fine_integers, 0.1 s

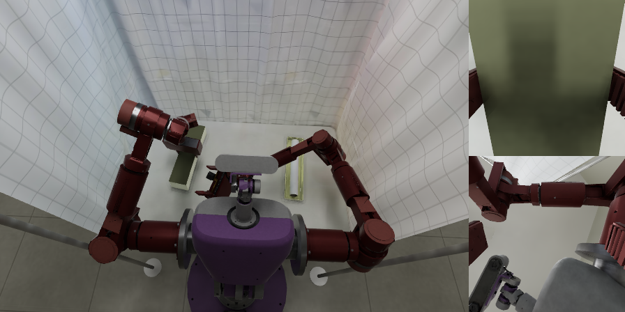R 199 134 374, -31 54 78, -74 37 -55, 91. L 457 270 72, 13 -3 -99, -18 -98 0, 85. Camera -141 20 1235, 46 2 -89, 5 -100 1
19903,13359,37393,-7013,-151,9601,9081,45679,27024,7244,31072,-2833,2033,8457

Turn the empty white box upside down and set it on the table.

19866,13355,37372,-7001,-131,9599,9153,45637,26981,6620,31043,-2868,2069,4806
